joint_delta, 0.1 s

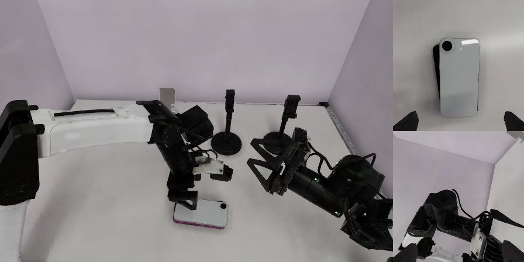R joints 50 62 18 48 -4 76, 220 -119 263, 59 81 8, 24 -8 -97, 87. L joints -55 117 98 -58 13 39, 224 12 120, -5 -31 -95, -99 12 1, 87. Camera -170 4 676, 75 1 -67, 2 -100 1

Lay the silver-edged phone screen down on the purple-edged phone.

done
